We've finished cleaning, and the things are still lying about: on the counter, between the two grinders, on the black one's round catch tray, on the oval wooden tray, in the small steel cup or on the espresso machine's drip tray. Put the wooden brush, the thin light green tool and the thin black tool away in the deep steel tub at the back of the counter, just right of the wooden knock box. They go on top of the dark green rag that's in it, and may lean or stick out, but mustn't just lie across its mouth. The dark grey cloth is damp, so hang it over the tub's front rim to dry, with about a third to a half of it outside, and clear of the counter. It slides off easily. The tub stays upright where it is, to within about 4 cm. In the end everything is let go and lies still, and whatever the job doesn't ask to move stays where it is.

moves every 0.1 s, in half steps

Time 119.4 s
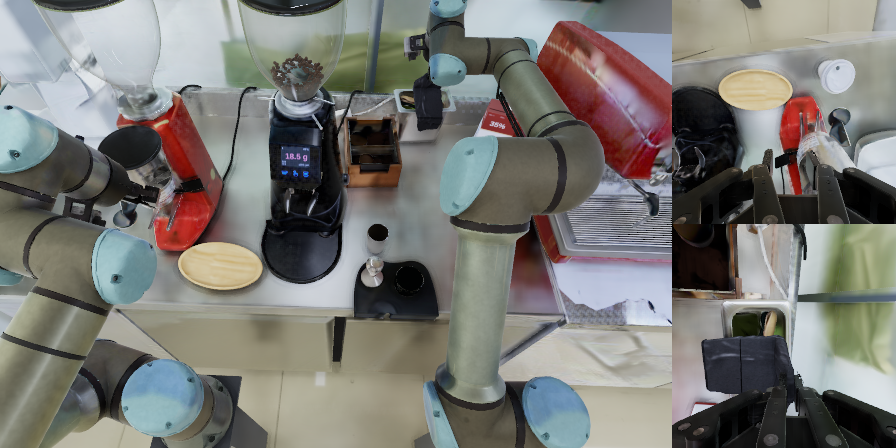C556 R574678496515588545497455589009 L411653364500591542402493516038

R500540526492500501491
R499538520
R501538510
R500538506
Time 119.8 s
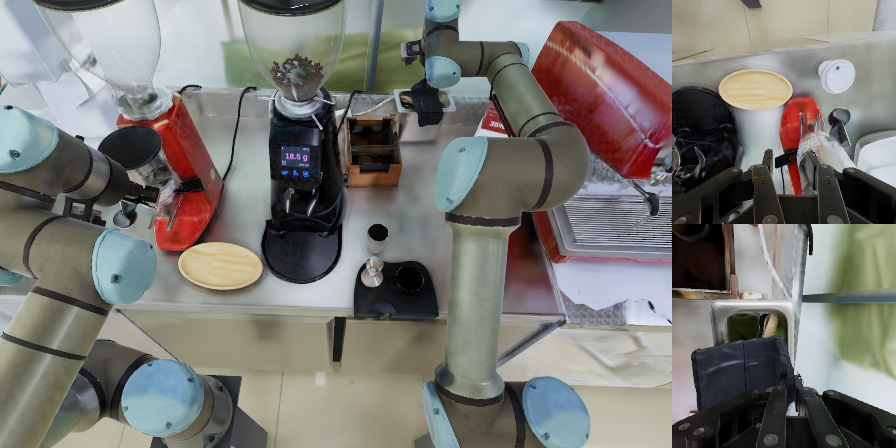C556 R574685499514589542497458591009 L411653364500591542402493516038

R502536500
R502534498
R502520498
R502508498
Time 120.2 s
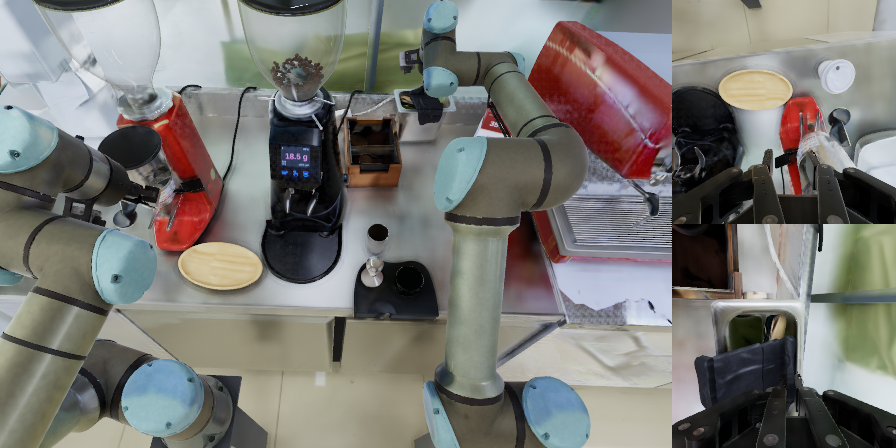C556 R574691499514589542497458591009 L411653364500591542402493516038

hold
hold
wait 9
R500500496496500500491
R499500492492500499491
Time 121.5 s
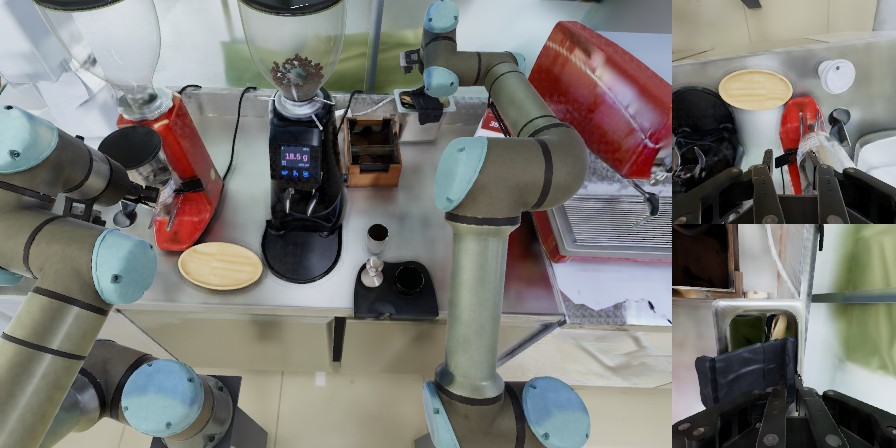C556 R574690499514590541497459591009 L411653364500591542402493516038

R501500488490500499491
R501504488490500499491
R499506488490500501491
R499502488490500501491
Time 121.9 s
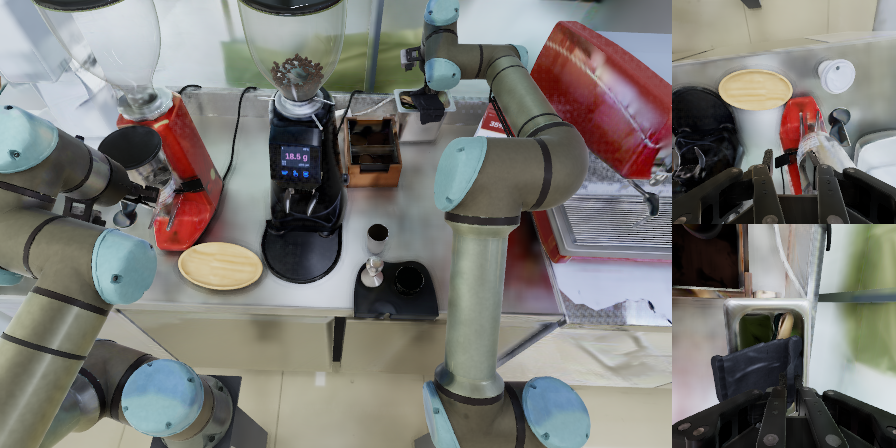C556 R574690496515592536497464593009 L411653364500591542402493516038

R499506492494500500491
R500506496
R500506500
R500504500
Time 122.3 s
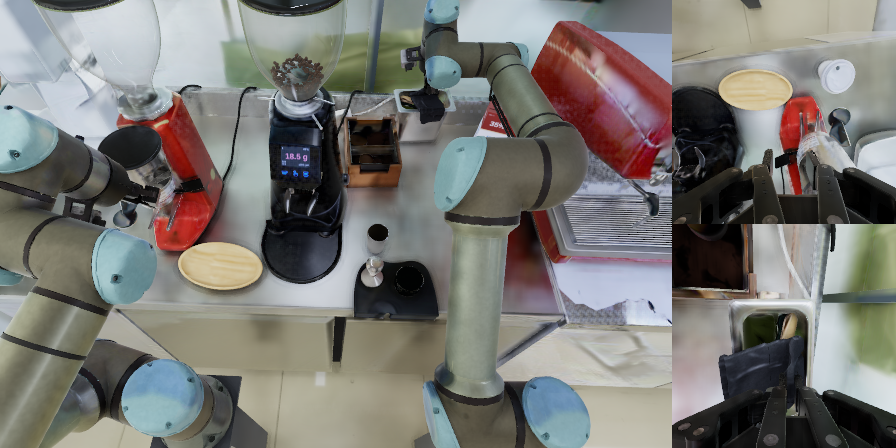C556 R574690496514593534497466594009 L411653364500591542402493516038

hold
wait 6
R500500498494500498491
R500502496486500499491
R500502496482500499491
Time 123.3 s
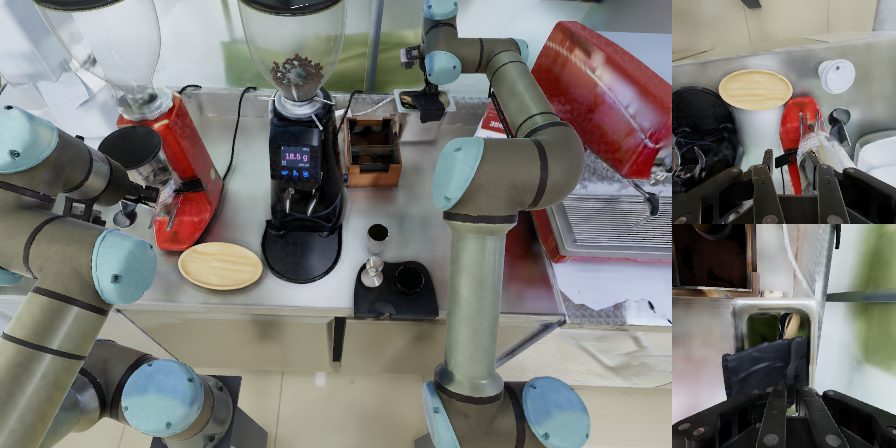C556 R575690495515594529497471596009 L411653364500591542402493516038

R498502496480500499491
R498502496482500499491
R498500496482500499491
R498502496490500501491
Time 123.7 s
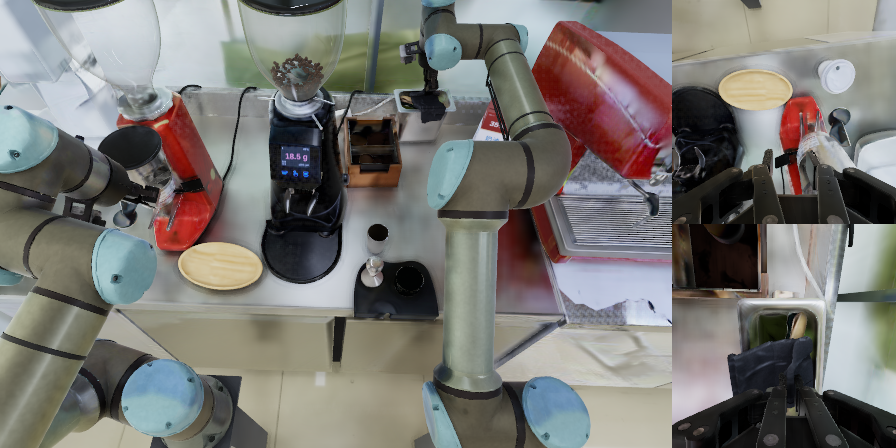C556 R575691495515597518497482598009 L411653364500591542402493516038

hold
hold
R498494500
R498494500
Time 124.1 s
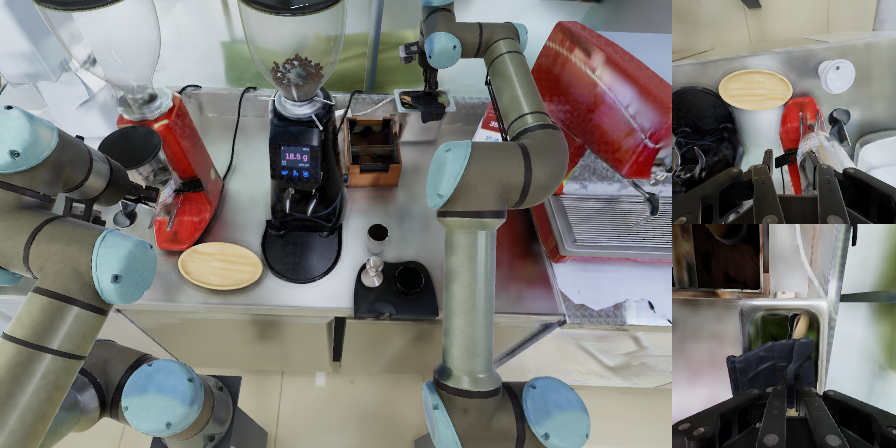C556 R575691494515597517497483598009 L411653364500591542402493516038

R498496500
hold
hold
hold
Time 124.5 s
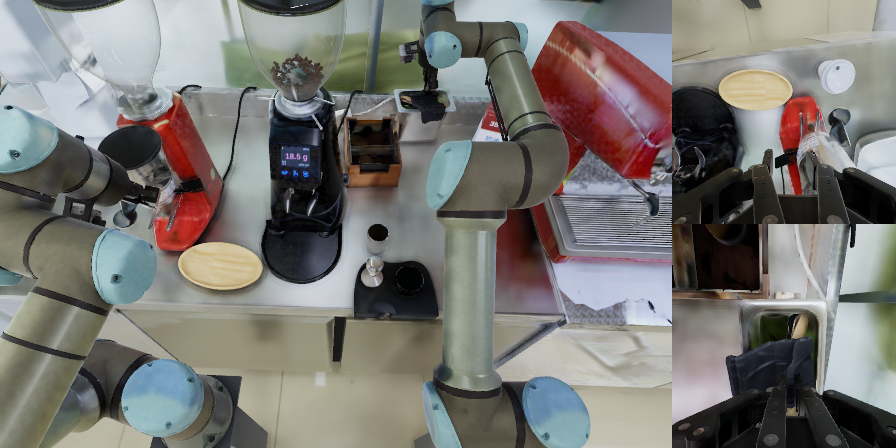C556 R574691494515597518497483598009 L411653364500591542402493516038

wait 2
R500488500
R500476498502500500491
R500456498504500500491
R502446496506500500491
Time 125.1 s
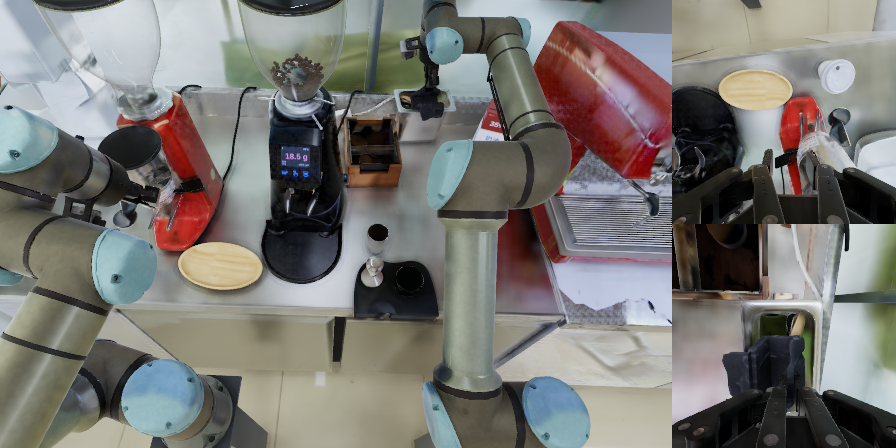C556 R574686494515597519497481598009 L411653364500591542402493516038

R501436490508500499491
R501434484508500499491
R502438476508500499491
R502442472506500500491
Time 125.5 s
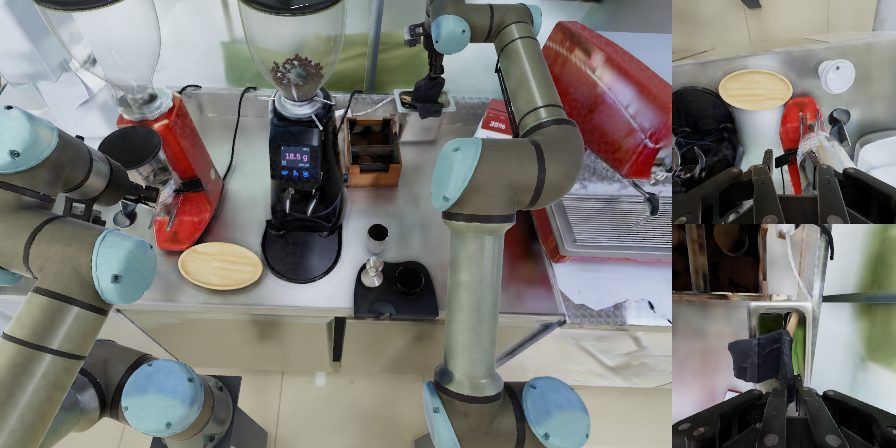C556 R574674491515596524497476597009 L411653364500591542402493516038

R503456460
R503468454504500500491
R503484456
R503492464
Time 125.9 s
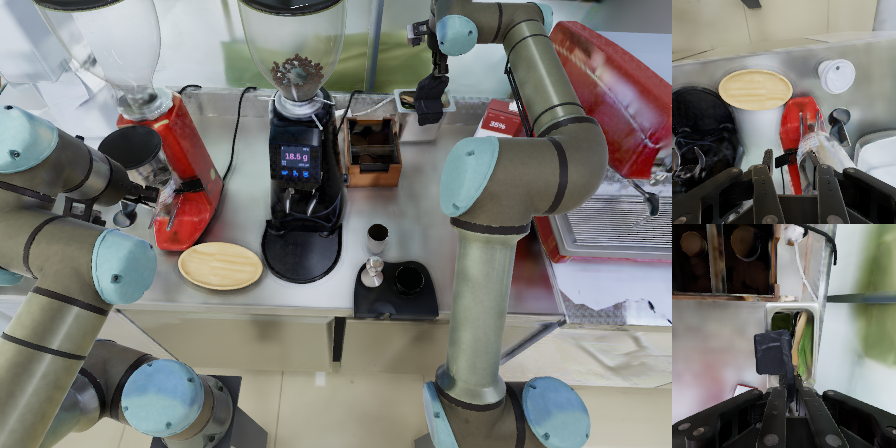C556 R574669483515595526497474597009 L411653364500591542402493516038

R505506484
R504516498
R504522522
R502526536
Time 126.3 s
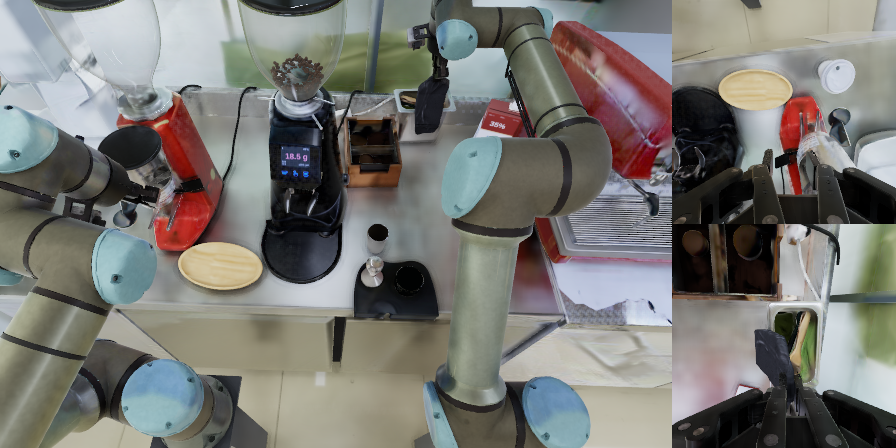C556 R574671484515595527497474596009 L411653364500591542402493516038

R501528546
R501530548
R501538544
R499542540
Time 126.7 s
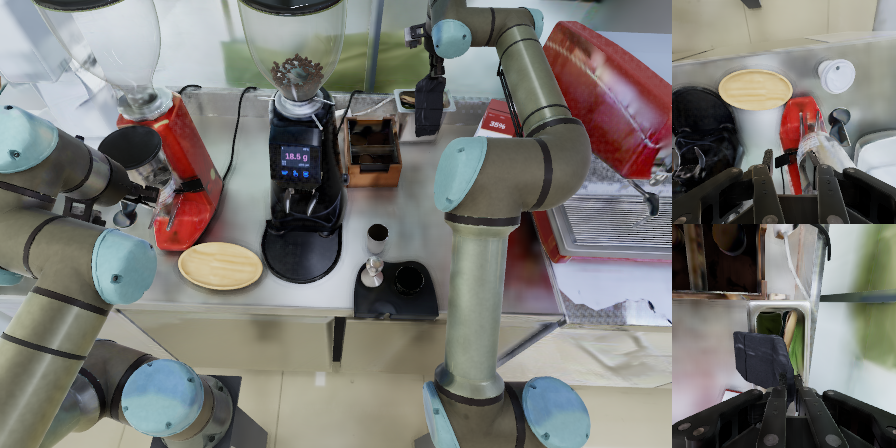C556 R574676492515595527497474596009 L411653364500591542402493516038

R500546530
R500546524
R501544516
R501542512
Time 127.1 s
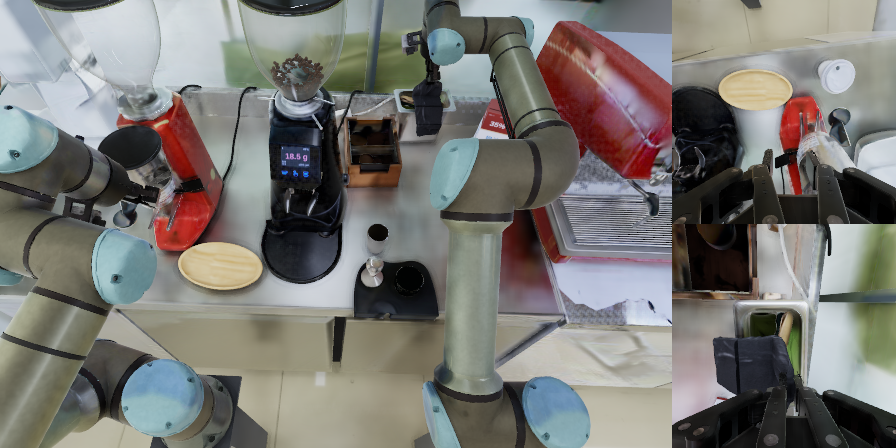C556 R574683496515595526497474596009 L411653364500591542402493516038

R500542504
R500546500
R502542496
R502536496
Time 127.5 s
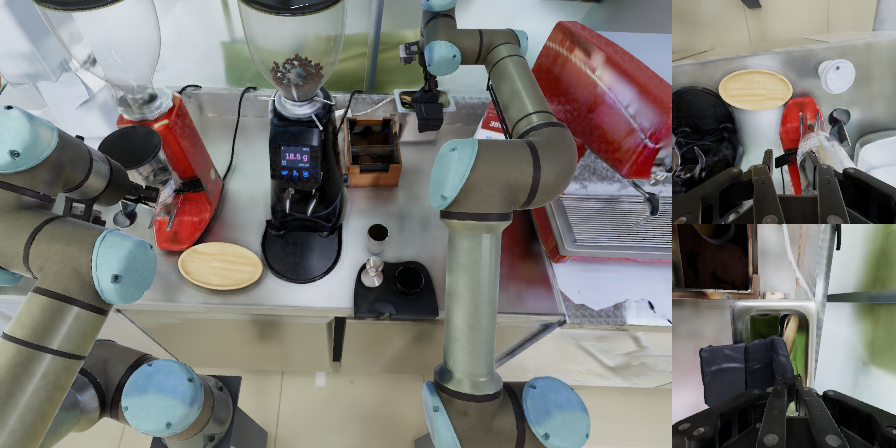C556 R574690496515595526497474597009 L411653364500591542402493516038

R502522496
R502508500
hold
hold
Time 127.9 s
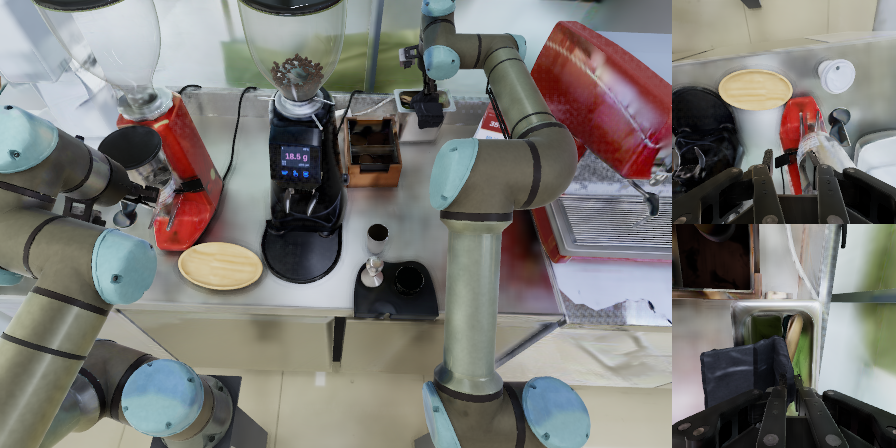C556 R574692496515595526497474596009 L411653364500591542402493516038

hold
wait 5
R500502500498500500518
R500500500498500500518
R500498500500500500518
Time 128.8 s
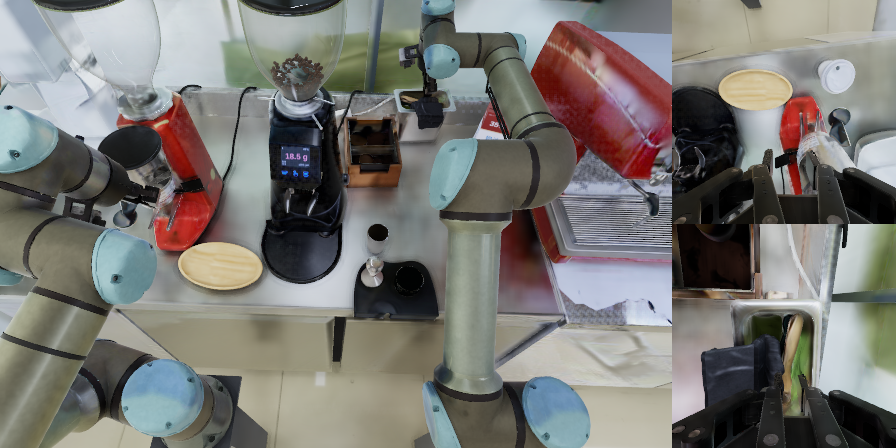C556 R574692496515595525497475597023 L411653364500591542402493516038

R500498500500500500509
R500488498
R500472498
R499454492
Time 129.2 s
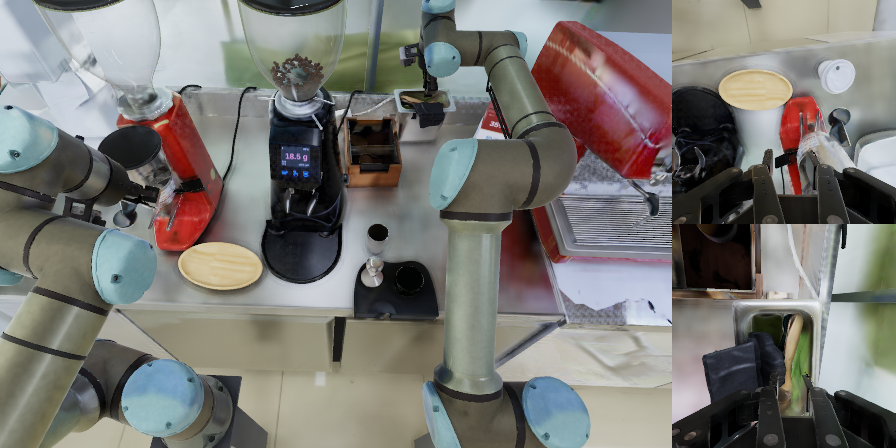C556 R574690495515596525497475597027 L411653364500591542402493516038

R501430488504500502500
R502422468508500501500
R501430452514498503500
R500450436516498505500
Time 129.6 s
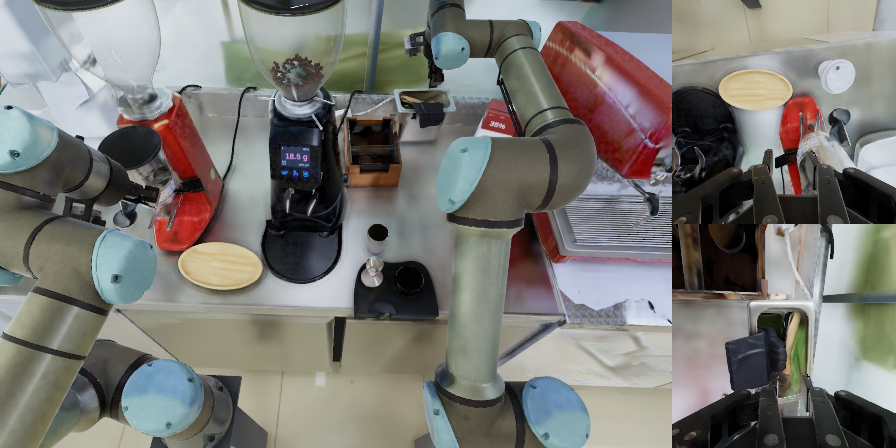C556 R575678489514594531497469595027 L411653364500591542402493516038

R501464432520498505500
R501476422520498505500
R500476418522498504500
R502476412524498506500
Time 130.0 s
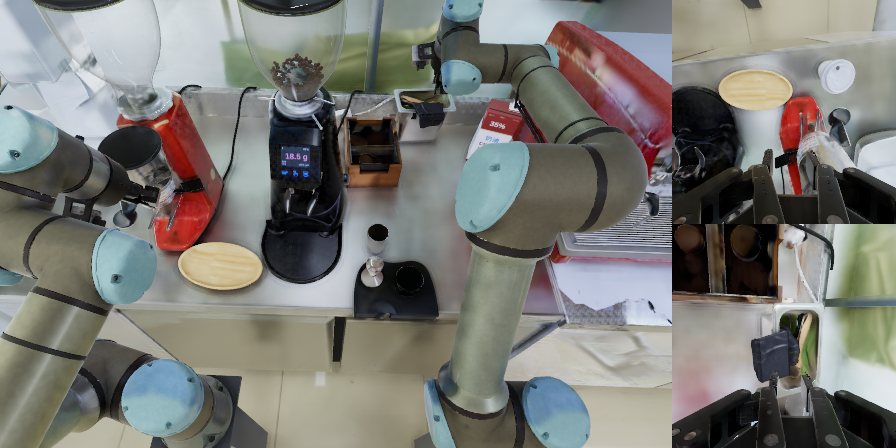C556 R575673475511590543497457590027 L411653364500591542402493516038

R502474410524498506500
R501480426520498505500
R500484444514498505500
R500492474508498501500
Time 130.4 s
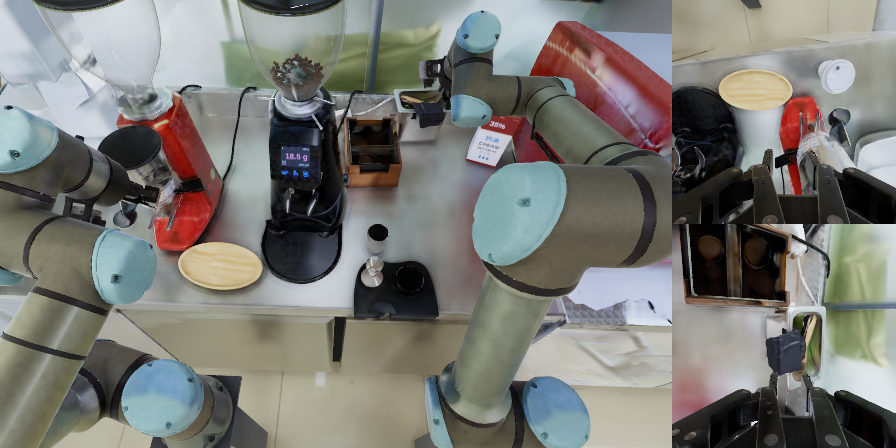C556 R575670463508584554498446584027 L411653364500591542402493516038

R499494488
hold
hold
hold
